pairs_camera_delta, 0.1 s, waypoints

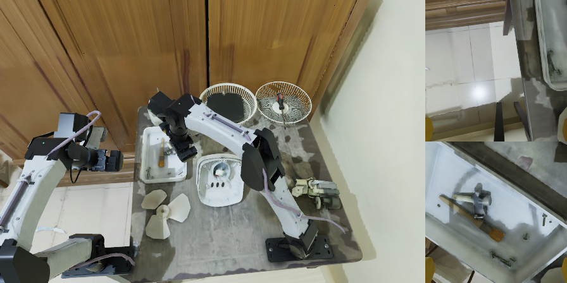R -121 8 899, -16 37 92, 55 80 -23, 93. L -345 63 810, 1 18 98, 100 3 -1, 94. Camera 880, 0 -57 -82

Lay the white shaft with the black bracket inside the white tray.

R: position x=+1 y=+1 z=+1 rotation rx=-0.5 ry=+0.4 rz=-0.4 grip=+1 | L: position x=+0 y=+0 z=+0 rotation rx=+0.3 ry=-0.3 rz=+0.0 grip=+1
